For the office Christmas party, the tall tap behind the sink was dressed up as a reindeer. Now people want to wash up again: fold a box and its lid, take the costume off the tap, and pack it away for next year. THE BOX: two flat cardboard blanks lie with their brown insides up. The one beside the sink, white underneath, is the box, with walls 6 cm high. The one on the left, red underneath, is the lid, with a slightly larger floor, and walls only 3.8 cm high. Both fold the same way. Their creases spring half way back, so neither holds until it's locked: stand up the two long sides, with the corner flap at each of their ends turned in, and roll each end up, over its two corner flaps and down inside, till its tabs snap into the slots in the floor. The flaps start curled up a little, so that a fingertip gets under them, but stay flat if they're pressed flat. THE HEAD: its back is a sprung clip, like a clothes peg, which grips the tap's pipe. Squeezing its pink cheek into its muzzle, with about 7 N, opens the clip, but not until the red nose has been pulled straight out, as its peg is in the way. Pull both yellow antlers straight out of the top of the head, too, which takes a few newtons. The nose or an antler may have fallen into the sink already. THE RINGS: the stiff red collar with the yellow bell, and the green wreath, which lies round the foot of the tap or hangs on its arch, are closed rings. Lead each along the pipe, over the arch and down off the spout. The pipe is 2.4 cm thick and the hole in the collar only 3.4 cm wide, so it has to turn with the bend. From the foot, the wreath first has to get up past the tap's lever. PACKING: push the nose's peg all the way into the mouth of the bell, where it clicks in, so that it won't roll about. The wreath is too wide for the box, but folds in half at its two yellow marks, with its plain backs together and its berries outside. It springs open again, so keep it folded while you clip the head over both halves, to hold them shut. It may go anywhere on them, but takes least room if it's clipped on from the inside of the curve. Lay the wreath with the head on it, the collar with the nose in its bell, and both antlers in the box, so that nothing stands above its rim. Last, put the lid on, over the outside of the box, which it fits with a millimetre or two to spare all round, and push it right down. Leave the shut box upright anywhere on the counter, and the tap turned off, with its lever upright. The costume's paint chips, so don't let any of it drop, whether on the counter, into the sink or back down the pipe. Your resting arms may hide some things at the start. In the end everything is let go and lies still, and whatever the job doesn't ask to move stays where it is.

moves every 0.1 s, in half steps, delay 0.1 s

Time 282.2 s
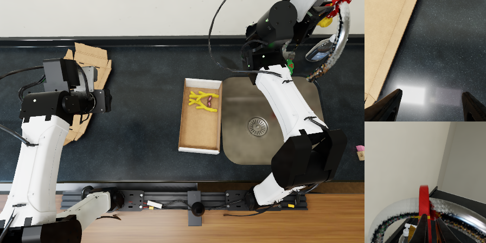C575 R585596351593492537535480408010 L428648313501591541600499500061

R494490431536508522491
R495496425544510525491
R496502430546510526491
R496508432546508526491
R495512436546508526491
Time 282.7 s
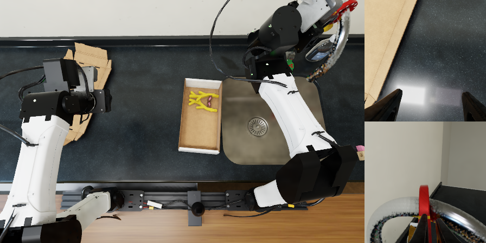C575 R585594344593494537537500407010 L428648313501591541600499500061

R492514437548506524491
R493518443548506524491
R492522447545504521491
R494522450545504521491
R493524454543502519491
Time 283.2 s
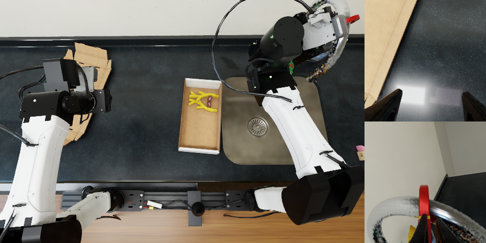C575 R585596336593496536536528411010 L428648313501591541600499500061

R492526458543502519491
R494528460541500519491
R494528462541498519491
R493528464541496517491
R492530468541496517491
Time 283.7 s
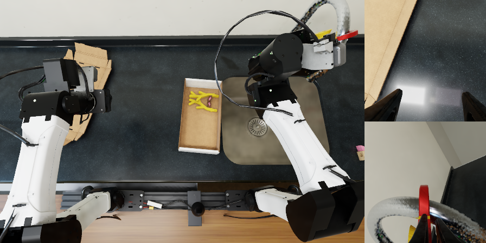C575 R585600328593496536532556423010 L428648313501591541600499500061

R492530470540494516491
R492530472540492516491
R491530474541492517491
R493528476541490517491
R492528478541488517491
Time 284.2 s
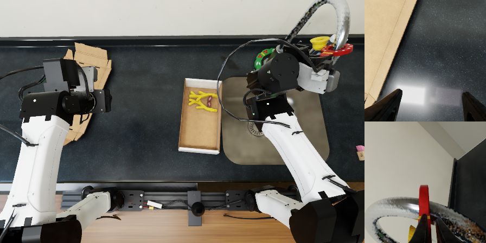C575 R585604323593496537528573438010 L428648313501591541600499500061

R492530478543484519491
R492530480543484519491
R493530482545482519491
R493530484545480521491
R493526486545480521491
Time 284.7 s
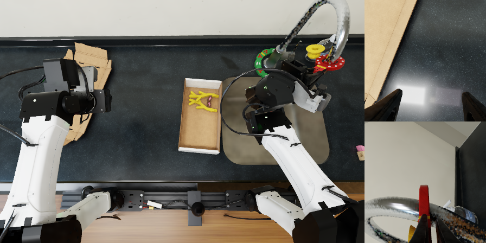C575 R585613318591497542522588458010 L428648313501591541600499500061

R492522488547480522491
R494520491549480522491
R494518491549480522491
R495516493549482522491
R497516493549484520491
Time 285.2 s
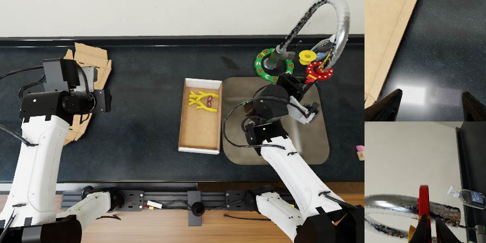C575 R584621317587498549515596477010 L428648313501591541600499500061

R497526493538486522491
R499540496522488523491
R499546496518492520491
R499540496525494519491
R498538498522496513491
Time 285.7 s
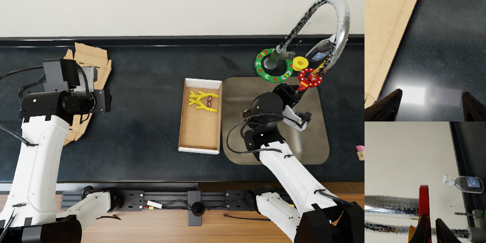C575 R584631316584501554505599490010 L428648313501591541600499500061

R498540498515498507491
R498536498509498504491
R501520496505500503491
R501514496505500503491
R501510496507500504491
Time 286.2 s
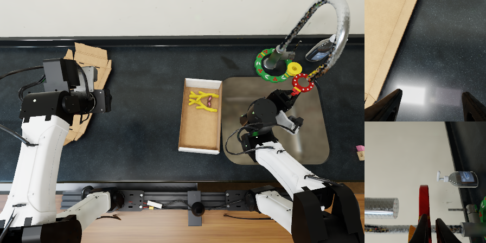C575 R584639316584501555502600495010 L428648313501591541600499500061

R501514496507500504491
R501512496506500501491
R501512496506500501491
R501512496
R501510496
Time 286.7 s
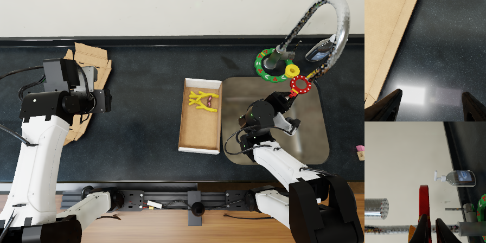C575 R584642316584501555501600497010 L428648313501591541600499500061

R501502496
R501498496
R501494496506500501491
R501494496506500501491
R501494496
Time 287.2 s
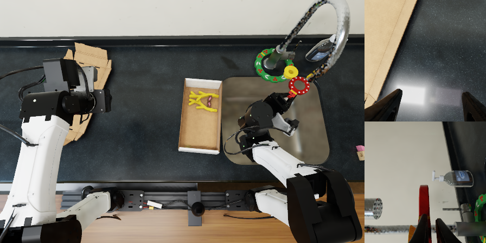C575 R584644316583501555501600497010 L428648313501591541600499500061

R501494496
R501494496
R501494496
R501494496
R501494496
R501496496
R501496496
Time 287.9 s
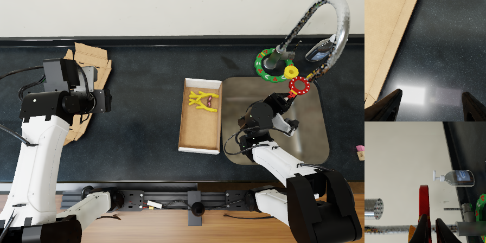C575 R584644316583501555501600498010 L428648313501591541600499500061

R500496498
R500494498
R500494498
R515520497502506500491
R531546498502510502491
R533558499496512501491
R546548495496516501491
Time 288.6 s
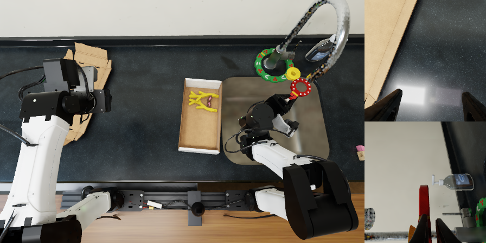C575 R588650315586501551500600497010 L428648313501591541600499500061

R563530492501520504491
R575526491501524504491
R577518491503526505491
R577514495505526505491
R576506497509524504491
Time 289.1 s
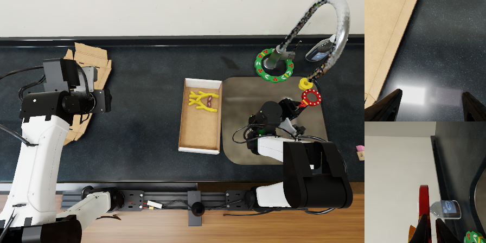C575 R602657311593504537498600493010 L428648313501591541600499500061

R575506493509524504491
R576508489507524504491
R576508487507524504491
R575510483508524502491
R574512478508524502491
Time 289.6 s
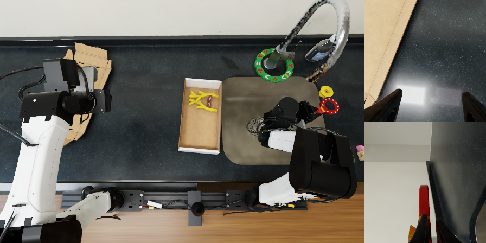C575 R618662306598507518495600494010 L428648313501591541600499500061

R572510478508524502491
R572508476510524502491
R571510472510524502491
R570512467510524502491
R566520469508524502491
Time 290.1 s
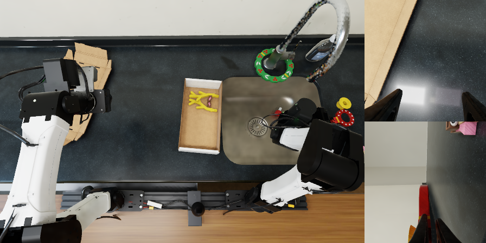C575 R633667298600509501491599495010 L428648313501591541600499500061

R561528470508522500491
R557534471508520500491
R544548476508516500491
R531550488509510498491
R521550496507506497491
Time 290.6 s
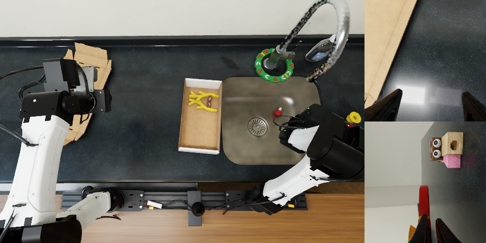C575 R645678288598511486488599498010 L428648313501591541600499500061

R516538501504506499491
R513528505505504497491
R511520508507504495491
R509520508505502497491
R507512506505502497491
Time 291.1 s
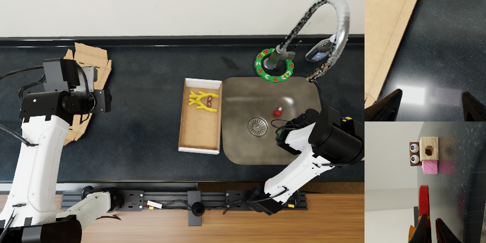C575 R646687287598512485487599497010 L428648313501591541600499500061

R509506508507502497491
R509506508505502497491
R509510508505502497491
R507512507505502497491
R507512507505502497491
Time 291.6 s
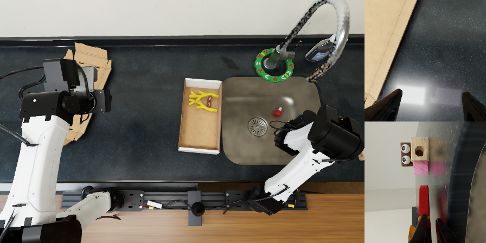C575 R646690287598512485487599497010 L428648313501591541600499500061

R508504510505502497491
R508500510505502497491
R507498507
R505498505
R505498505
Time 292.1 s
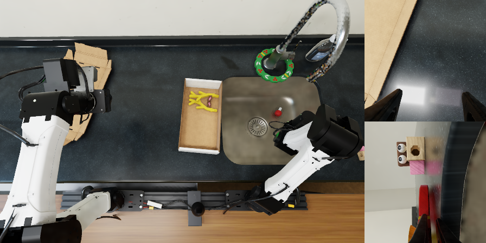C575 R646691288598512485488599499010 L428648313501591541600499500061

R505498505
R505498505
R505498505
R505498505
R504498503
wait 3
R502496500502502498514
R502492500
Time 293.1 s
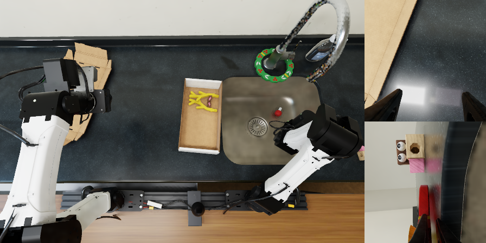C575 R646691288598511485489599500011 L428648313501591541600499500061

R500490498500502498515
R498492498498500502505
R477496501
R460500504
R459498502
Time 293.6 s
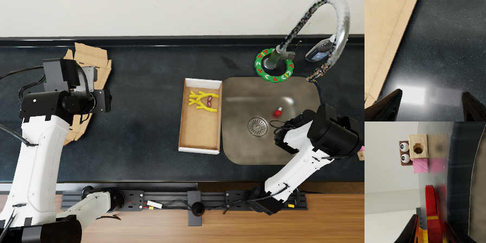C575 R646689288598510483490599502026 L428648313501591541600499500061

R453500502
R455500501
R457500501
R463492501
R468488497
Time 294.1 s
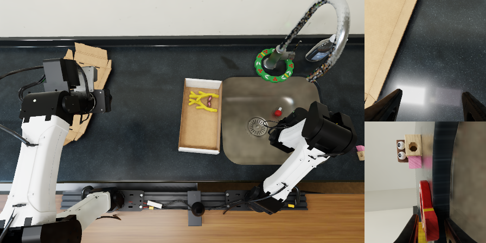C575 R640692290598511484489599500026 L428648313501591541600499500061

R476482497
R482474498503502496500
R486478499
R486484497500500498500
R486488497
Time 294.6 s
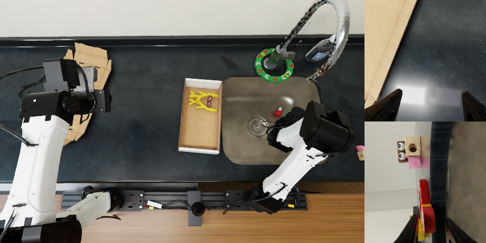C575 R638691290598511483489599501026 L428648313501591541600499500061

R486488497
R486488497
R486488497
R488488498
R492486500
R495486503
R496488501
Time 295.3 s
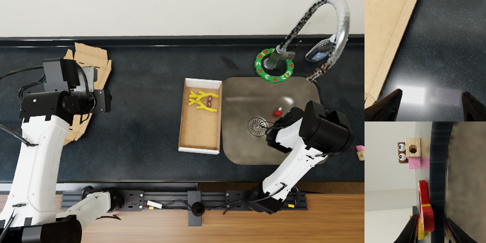C575 R637691289598511483489599499026 L428648313501591542600499500061

R496488501
R496488501
R496488501
R498488502
R498490502
R498490502
R498490502
R498490502
R498490502
R498490502
R498494502
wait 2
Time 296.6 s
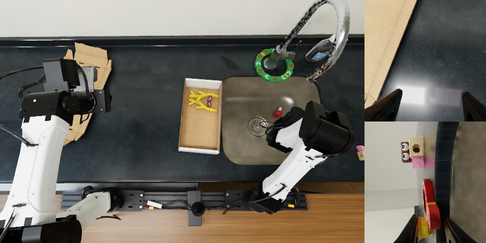C575 R637690289598511484489599500026 L428648313501591542600499500061

hold
R480498508487496505500
R461496519476490509500
R464498525471484512500
R476504526469482512500
R492516521464480515500
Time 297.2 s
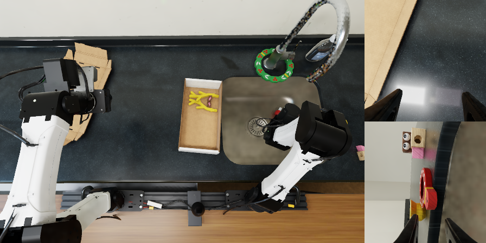C575 R632690292598514488485598487026 L428648313501591542600499500061

R495524525458474518500
R498528530456468517500
R499532535455466519500
R501536535453464519500
R501538533453464519500
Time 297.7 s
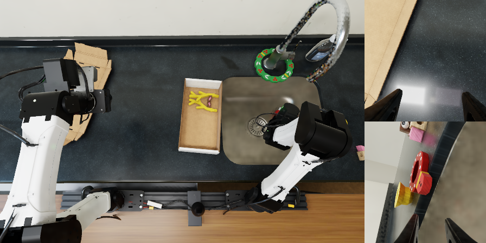C575 R630694297597522499479589460026 L428648313501591542600499500061

R501538533454462517500
R499540533452462517500
R500542529452462517507
R501542527452462515507
R501542525454460513506
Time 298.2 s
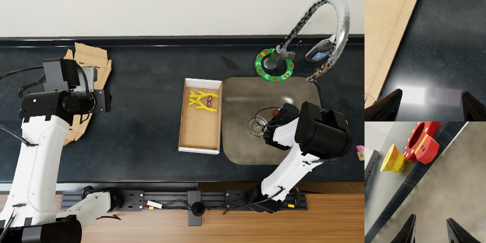C575 R629699302594533513483574435032 L428648313501591542600499500061

R499542524452460513500
R495546524452458513505
R493546523455458511500
R493544523457458510505
R492546521455456509500
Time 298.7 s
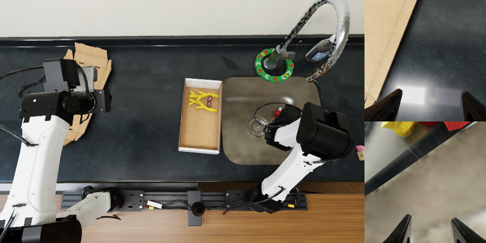C575 R627704307587543525497555416040 L428648313501591542600499500061

R490548520457456510505
R488548520458454508500
R487546522460452508505
R486548520460452506500
R484548519462452506500
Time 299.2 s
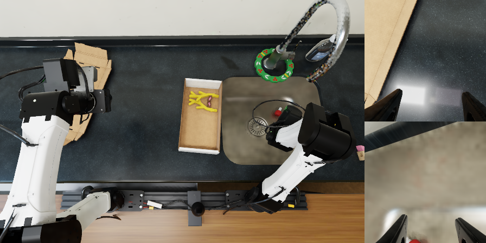C575 R624709310578552535517536408046 L428648313501591542600499500061

R481546521464450505500
R480546518464450505506
R478546518467448503506
R476546518469448504506
R476546518469446502500
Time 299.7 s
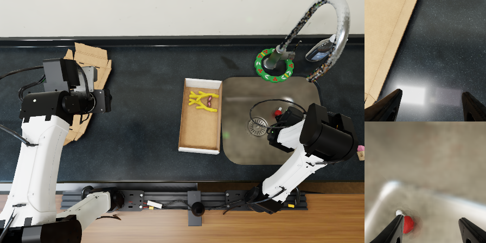C575 R620714314565561545545517412054 L428648313501591542600499500061

R472548515471446502500
R472546515473444503500
R470550516473444501500
R472552519475444501500
R478556518482452500500
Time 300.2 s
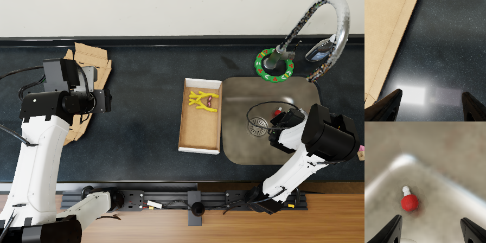C575 R615718316551568552568505427055 L428648313501591542600499500061

R488552518487464502500
R493548515491474502500
R497540514496480501500
R500536512498484502500
R502536511497486504500
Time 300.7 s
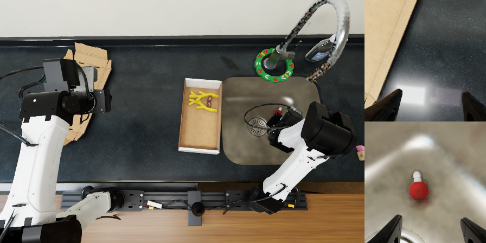C575 R612725318542572555580499440055 L428648313501591542600499500061

R502534509497486504500
R502534511498486502500
R503530507498490502500
R503526505499492504500
R503520505499494504500
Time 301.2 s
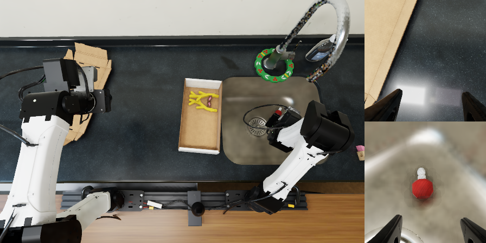C575 R611728319539573556583498445055 L428648313501591542600499500061

R503518505501496504500
R505518503
R505520503
R504520501
R504520503
R504520501
R504520501
R504520501
R504520501
R504520501
R504520501
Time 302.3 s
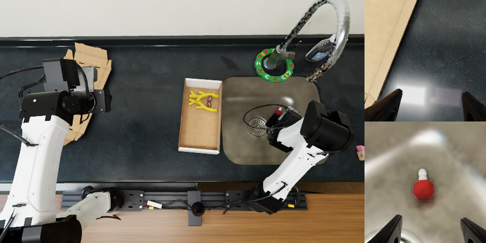C575 R611728319539572557584498445055 L428648313501591542600499500061

R502516500
R502508502
R501502504
hold
hold
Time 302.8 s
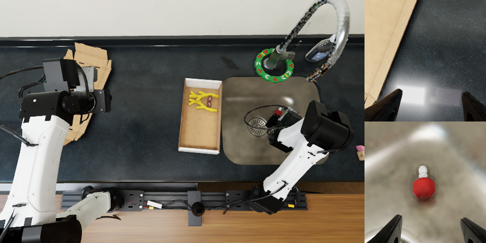C575 R611730319537573558584500446055 L428648313501591542600499500061

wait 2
R510516510507496493500
R516532520517490489500
R518548522519488488500
R512550519517486489500
R505534515509488494500
